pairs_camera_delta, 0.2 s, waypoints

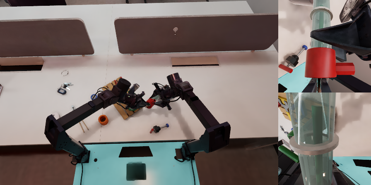R 77 47 887, -68 31 67, 51 85 12, 35. L 39 67 838, 83 27 49, 56 -47 -69, 6. Camera 968, -1 -48 -88

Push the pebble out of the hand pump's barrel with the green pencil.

R: position x=+3 y=-2 z=+3 rotation rx=+0.5 ry=+1.2 rz=+0.0 grip=-35 | L: position x=-1 y=+2 z=-4 rotation rx=-0.3 ry=+1.0 rz=+0.3 grip=-6
